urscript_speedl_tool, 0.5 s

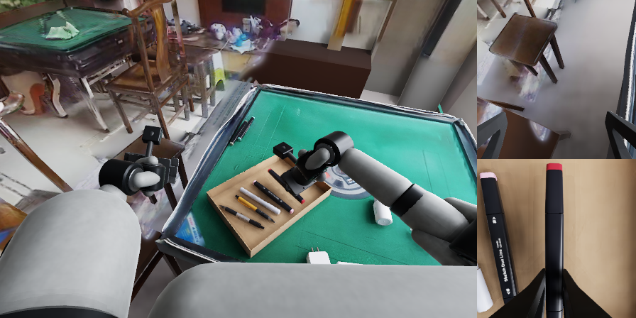R 147 570 436, -21 93 29, 82 0 58, 14. L -245 501 465, -13 66 74, 98 20 -1, 89. Base. Camera 605, -1 72 70, 100 1 0

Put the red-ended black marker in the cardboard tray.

speedl(in_tool([-0.009, -0.007, 0.022, 0.02, 0.00, 0.00]), a=5) # right
rq_move(173) # right
speedl(in_tool([0.000, 0.000, 0.000, 0.00, 0.00, 0.00]), a=5) # left
rq_move(2) # left
set_base([0.000, 0.000, 0.000])
